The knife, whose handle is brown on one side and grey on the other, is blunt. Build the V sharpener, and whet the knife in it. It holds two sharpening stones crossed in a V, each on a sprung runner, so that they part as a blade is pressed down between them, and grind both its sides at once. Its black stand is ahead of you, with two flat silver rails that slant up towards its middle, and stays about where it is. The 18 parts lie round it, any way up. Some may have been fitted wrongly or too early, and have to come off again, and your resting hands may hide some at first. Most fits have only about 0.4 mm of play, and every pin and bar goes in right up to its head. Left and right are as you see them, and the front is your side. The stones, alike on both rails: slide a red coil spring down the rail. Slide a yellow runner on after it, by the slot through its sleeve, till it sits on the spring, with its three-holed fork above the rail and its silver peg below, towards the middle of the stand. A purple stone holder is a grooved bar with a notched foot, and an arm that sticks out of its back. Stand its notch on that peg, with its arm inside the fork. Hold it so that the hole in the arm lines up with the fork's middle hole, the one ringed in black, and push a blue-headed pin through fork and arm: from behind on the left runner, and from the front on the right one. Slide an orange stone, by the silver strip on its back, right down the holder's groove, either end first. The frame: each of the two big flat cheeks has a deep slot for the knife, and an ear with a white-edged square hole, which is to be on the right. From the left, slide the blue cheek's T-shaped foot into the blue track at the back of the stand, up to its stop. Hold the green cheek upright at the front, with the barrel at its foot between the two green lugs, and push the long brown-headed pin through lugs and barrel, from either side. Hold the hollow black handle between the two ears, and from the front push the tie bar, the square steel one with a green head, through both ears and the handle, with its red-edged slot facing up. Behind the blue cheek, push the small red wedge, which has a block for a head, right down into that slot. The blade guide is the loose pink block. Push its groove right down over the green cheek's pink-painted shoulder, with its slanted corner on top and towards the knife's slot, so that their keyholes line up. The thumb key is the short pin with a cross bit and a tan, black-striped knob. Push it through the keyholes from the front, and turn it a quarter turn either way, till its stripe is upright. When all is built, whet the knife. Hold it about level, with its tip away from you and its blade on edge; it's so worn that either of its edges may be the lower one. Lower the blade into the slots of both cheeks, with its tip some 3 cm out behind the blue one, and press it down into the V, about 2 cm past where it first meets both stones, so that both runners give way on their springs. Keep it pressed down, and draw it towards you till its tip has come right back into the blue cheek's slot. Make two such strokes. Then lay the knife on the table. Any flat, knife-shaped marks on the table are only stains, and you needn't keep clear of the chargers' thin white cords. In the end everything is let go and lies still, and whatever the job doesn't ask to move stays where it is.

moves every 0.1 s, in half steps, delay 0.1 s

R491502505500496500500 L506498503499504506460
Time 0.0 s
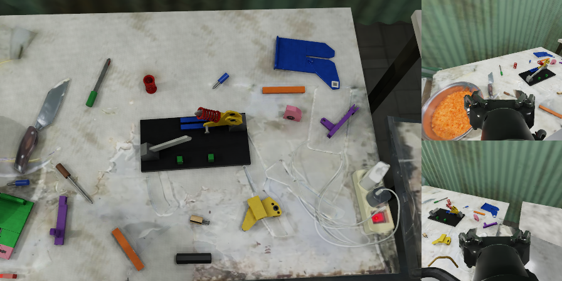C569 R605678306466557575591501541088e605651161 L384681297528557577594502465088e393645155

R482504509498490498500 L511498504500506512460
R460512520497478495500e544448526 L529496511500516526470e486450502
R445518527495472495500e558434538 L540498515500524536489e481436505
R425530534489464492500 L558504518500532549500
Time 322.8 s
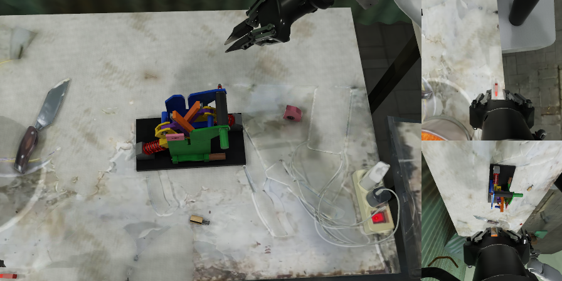C569 R507670359431572495511503401013e605604287 L394736271502600502494502400029e366630188

L498538498
L498548498
L499546496
L497538495
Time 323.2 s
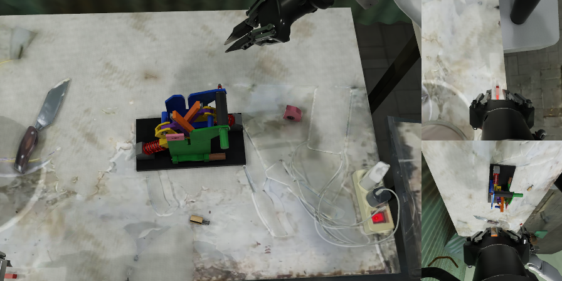C569 R507670359431572495511503401013e605604287 L394743271502600502494502400029e365629192

L496526497
L496518497
L498508500500498500470
L498502498500498500470
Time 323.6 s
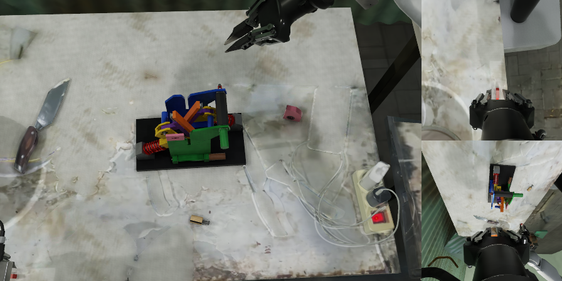C569 R507670359431572495511503401013e605604287 L394747271502600502494502400024e364629195

L498500500500500500481
L498500500500500500492
L498500500500500500492
L498500500500500500492
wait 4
L498486500
L498474500
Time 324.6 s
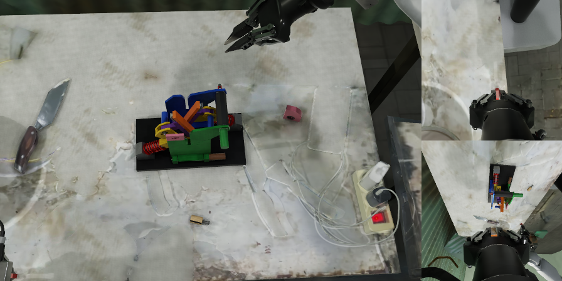C569 R507670359431572495511503401013e605604287 L394747271502600501494501400008e364629194

L501448504
L503428507
L528412529504498490492
L551406547505498483492
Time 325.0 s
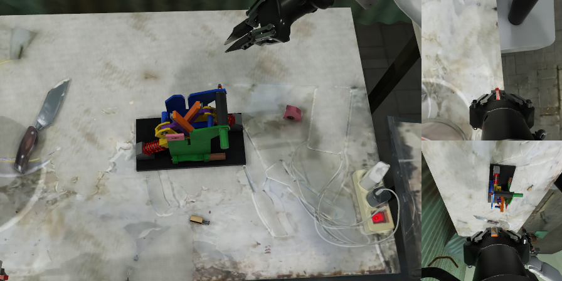C569 R507670359431572495511503401013e605604287 L394737270504600500495500400008e366630190

L569412569506500477492
L584422579505500472492
L587430586505498472492
L587434584505496472492
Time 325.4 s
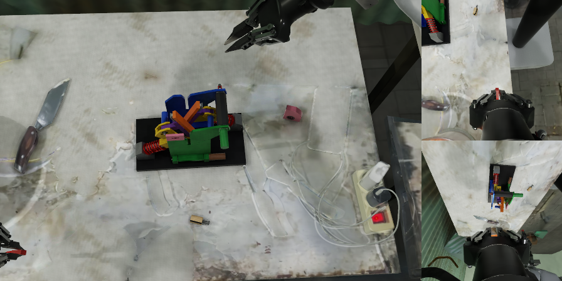C569 R507670359431572495511503401013e605604287 L410721282522597502497502400008e364632197

L589440584503498472492
L591442585503498472492e486478593
L591444585503498472492
L592448581501498472492
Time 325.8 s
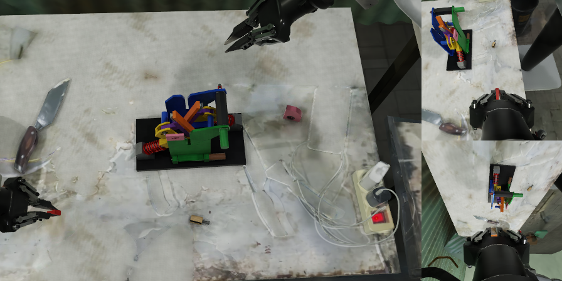C569 R507670359431572495511503401013e605604287 L430708299543590504500504400008e360629214

L594452581499498471492
L593452583499498471492
L593454583501498472492
L595456583501498472492
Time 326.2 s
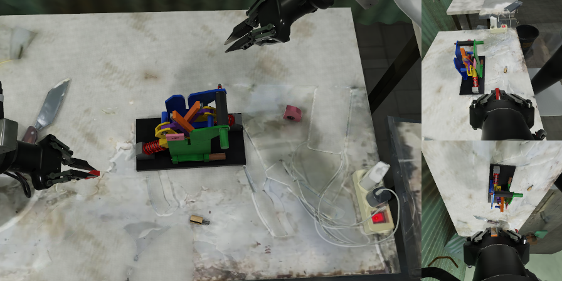C569 R507670359431572495511503401013e605604287 L450698315562579504503503400008e361626233

L598460580499498471492
L598460582499498471492
L598464582499498469492
L599464584499498469492
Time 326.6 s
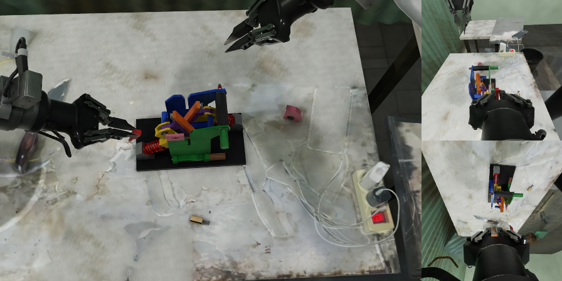C569 R507670359431572495511503401013e605604287 L471689331577563505505502400008e365626251

L600470582497500469492
L601470584497500469492
L599480586497498469492
L601484584497498467492
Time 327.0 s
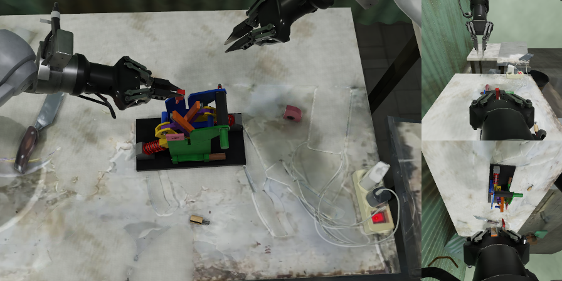C569 R507670359431572495511503401013e605604287 L491682348590544505505499400008e374630269

L586508569497498469492
L568530556498498475492e562532565
L533558532498498487492e542516542
L509574510
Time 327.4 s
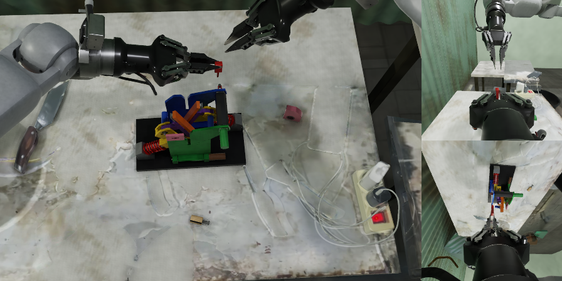C569 R507670359431572495511503401013e605604287 L508684360597525505506498400008e385637283

L496558501
L500538498
L502514498e509488510
L502504498e507484509
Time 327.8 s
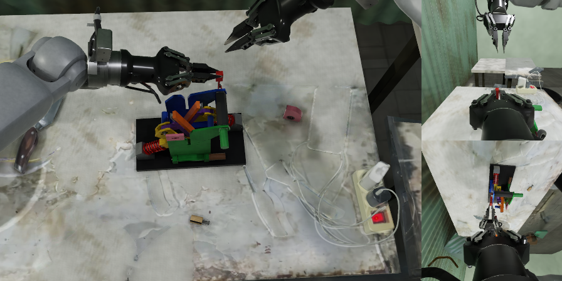C569 R507670359431572495511503401013e605604287 L507693361597525505506497400008e388639285

hold
L504498501
L504498501
hold
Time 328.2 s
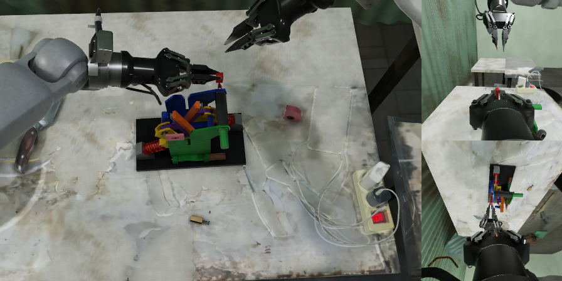C569 R507670359431572495511503401013e605604287 L508694360597525505506497400008e389638286

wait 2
L502502500502502498492
L502506498504504499492
L501512496504504499492
L503510496505504497492e512488512
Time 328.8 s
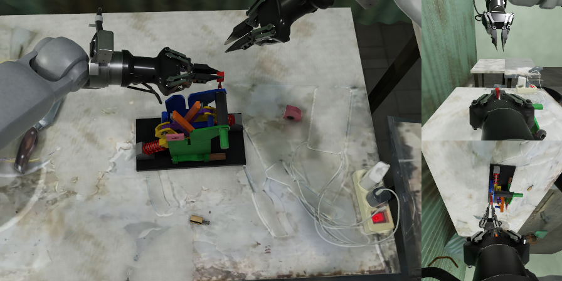C569 R507670359431572495511503401013e605604287 L508694361597524504505499400008e390638287

L501508496e510480512
L498508498
hold
L500502498
